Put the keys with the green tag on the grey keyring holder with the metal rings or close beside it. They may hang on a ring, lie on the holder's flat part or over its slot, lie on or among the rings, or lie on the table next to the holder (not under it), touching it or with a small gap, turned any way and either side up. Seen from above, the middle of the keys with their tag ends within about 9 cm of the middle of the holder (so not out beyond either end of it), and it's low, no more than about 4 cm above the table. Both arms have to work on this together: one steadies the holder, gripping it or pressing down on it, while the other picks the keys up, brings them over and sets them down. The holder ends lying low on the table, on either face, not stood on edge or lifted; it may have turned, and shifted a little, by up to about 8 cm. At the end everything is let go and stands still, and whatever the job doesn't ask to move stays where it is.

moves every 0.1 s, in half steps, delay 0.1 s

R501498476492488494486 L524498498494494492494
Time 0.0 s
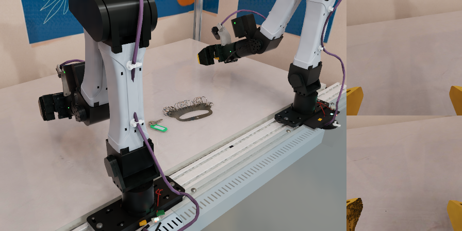C531 R533612542430542558570520569090 L431612450445537575582506557092

R502496452483478486486 L546496496486486483494
R503490425477468482477 L572492492484482477490
R497480409479464484484 L576486488484476477493
R496484417482468484492 L557496481483474480500
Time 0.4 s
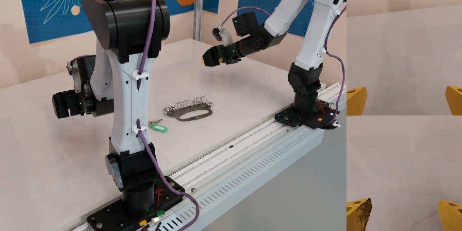C531 R534611534429551548565522573065 L443610450448545572582502558081

R495492410480466483485 L553500479479470481494
R497492406477466482485 L555498475478468480494
R498488416480468485492 L553490479482472484500
R496482414480468485485 L553486476484470484493
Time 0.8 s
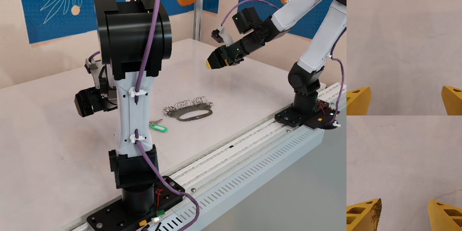C531 R535611521428562532556524579051 L456611450449558564578499563076

R500484409480466485485 L558490473482468484493
R498484413481468487492 L554490474483470486500
R503484409481468487484 L555488475483468486494
R503484407480468485484 L557496468480466485494
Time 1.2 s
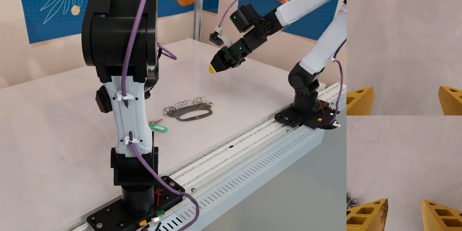C531 R535611509431570516548528583029 L467609450450567555572496569067

R502482415481470487492 L552500469480470488500
R502480412480470488487 L556502467480470488493
R504482408478470487487 L557504465480470488493
R504482414480472488494 L554500471481474490500
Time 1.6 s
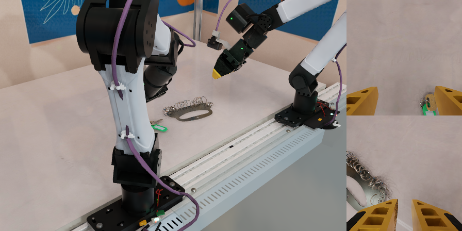C531 R535612495437578497536533587007 L482610448454578543565496576057

R505484412478472490493 L557502471481474490500
R506486417478474490493 L552504469481474490500
R505488418477476491500 L555508472480476491500
R503484441481484493500 L534506472482482494500
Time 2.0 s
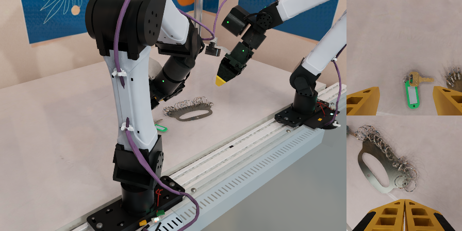C531 R536613483444581483527537589000 L492611448456583535557496582057

R502488452482488494500 L525508474485484494500
R500490456482490494500 L522506474485486494500
R500494456484488493500 L527508480486490496500
R499494459485490494500 L527506483486492496500
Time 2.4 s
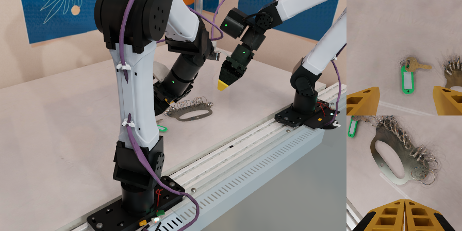C531 R537614478448582476523540588000 L497613447459586529552496585057

R499490464486490496500 L520504481487494497500
R497488469487492497500 L516502482487494500500
R497490469486492496500 L514500483487496500500
R497490469487492497500 L514502483487496500500
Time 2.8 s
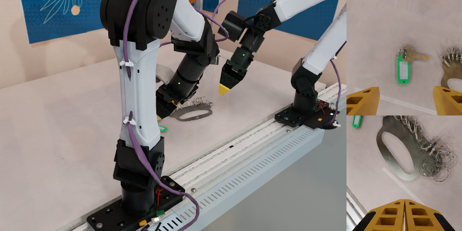C531 R537615474451582472521542588000 L500615447461588526549496587057

R497488469487492497500 L514502483487496500500
R498486476489494499500 L510500484488498502500
R497486481489496499500 L506496485490498503500
R497486487492498499500 L500494484491500505500
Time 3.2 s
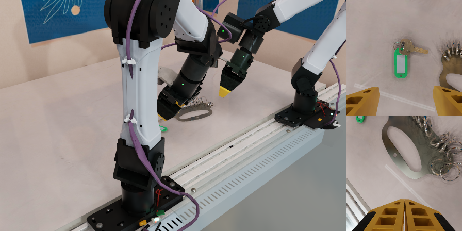C531 R537615472452582470520544588000 L502616446462589524548496588057

R497486487492498499500 L498492486490500506500
R497486487492498499500 L497492484490500506500
R497484487492498499500 L497494484490500506500
R497486490493498501500 L496496485492502506500
